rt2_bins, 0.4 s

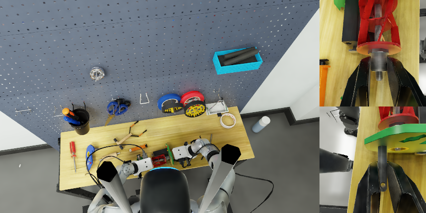R 244 -87 46, -15 58 -80, 97 23 -2, 10. L 232 49 32, 32 -63 -71, -95 -23 -22, 18. Camera 6 17 1128, 43 -3 -90, -4 -100 1

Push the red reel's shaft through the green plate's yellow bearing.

0 128 128 129 128 128 128 255 129 124 128 128 128 128 245
